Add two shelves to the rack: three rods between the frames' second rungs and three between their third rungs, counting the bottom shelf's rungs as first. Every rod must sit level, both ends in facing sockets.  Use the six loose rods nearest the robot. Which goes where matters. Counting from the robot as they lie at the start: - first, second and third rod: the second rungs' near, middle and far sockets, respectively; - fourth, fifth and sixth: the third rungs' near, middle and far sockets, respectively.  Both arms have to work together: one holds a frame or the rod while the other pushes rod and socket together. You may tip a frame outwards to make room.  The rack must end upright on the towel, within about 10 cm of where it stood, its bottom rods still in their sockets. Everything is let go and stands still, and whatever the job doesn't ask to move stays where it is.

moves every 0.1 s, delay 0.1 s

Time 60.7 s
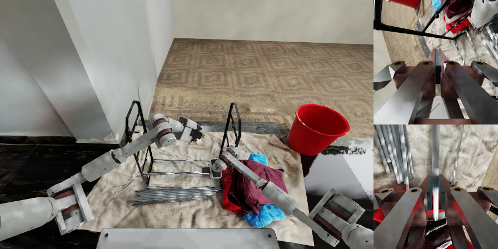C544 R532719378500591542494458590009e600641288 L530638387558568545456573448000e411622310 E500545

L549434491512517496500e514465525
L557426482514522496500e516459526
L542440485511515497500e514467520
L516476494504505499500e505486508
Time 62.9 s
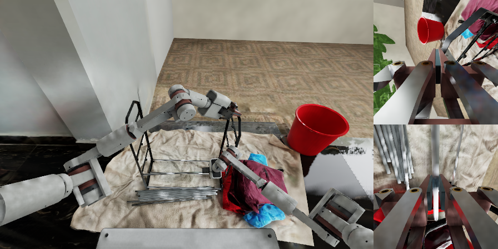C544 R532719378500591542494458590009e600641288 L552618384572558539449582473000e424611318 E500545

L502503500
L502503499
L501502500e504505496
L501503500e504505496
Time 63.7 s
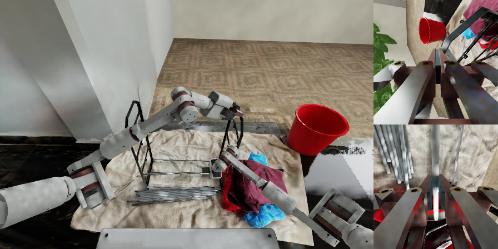C544 R532719378500591542494458590009e600641288 L554618384573556539450583474000e426613316 E500545

L500503500
L500503499
L500503499
L499502500
L499502500
L499502500
L499502500
L499502500
L500503500
L500503499
L499502499
L499502500
L499502500
L499503500
L501504499
L502504498
L502505498
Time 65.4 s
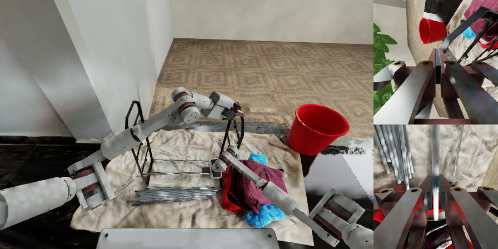C544 R532719378500591542494458590009e600641288 L555618384573556540450583475000e427613316 E500545

L501504499
L501504498
L501505498
L501506498
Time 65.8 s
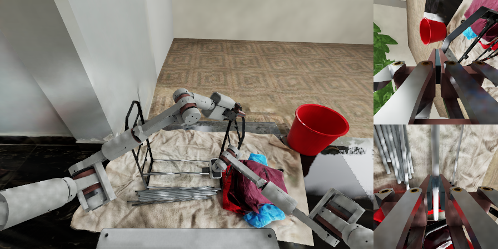C544 R532719378500591542494458590009e600641288 L556618384573556540450583475000e427613316 E500545

L501505498
L500505499
L499505499
L499504499
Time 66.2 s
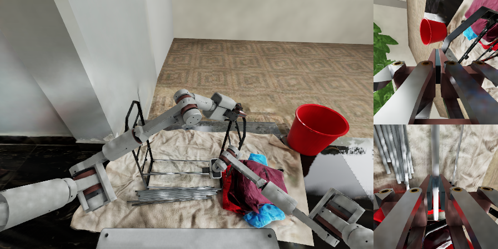C544 R532719378500591542494458590009e600641288 L557618383573555540451583475000e427613316 E500545

L499504500
L499504500
L499504499
L498505499
L499504499
L499504500
L499505500
L499504499
L499504499
L499504499
R499500500 L499504499
R498500500 L499504499
R499500497500501500500 L499504500
R499500494500502500500 L499505500
R500501494 L499504499
R500501494500501501500 L499504499
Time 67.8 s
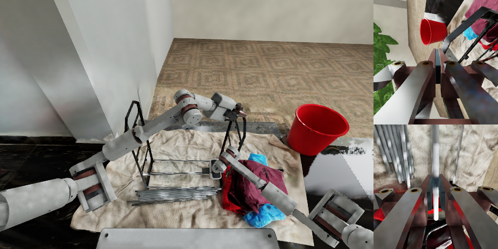C544 R532719376501591542496458590009e599642287 L557618383573555540451583475000e428613316 E500545

R500501495500502501500 L498504499
R500502495 L498504499
R500501496 L499504500
R500501496500501500500 L499504499
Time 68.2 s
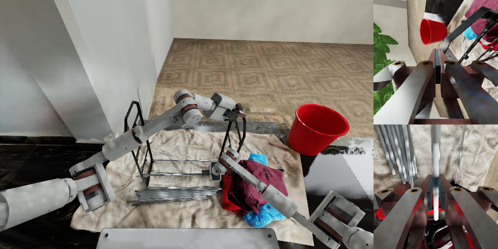C544 R531719374501591542497458591009e600642286 L556618383573555540451583475000e427613316 E500545

R500501496 L499504499
R500501496500501500500 L499504500
R500500496 L499504500
R500500496500502500500 L499505499
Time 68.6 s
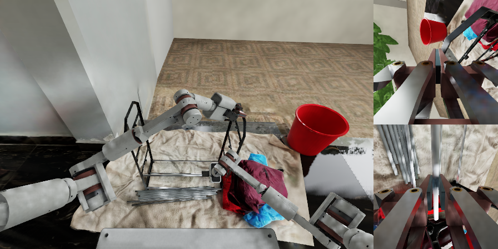C544 R532720372502591542499458591009e600643285 L556618383573555540451583475000e427613316 E500545

R500501496e497503494 L499504499
R500501495 L499504499
R499501495500501500500 L499504499
R500500496 L499505500
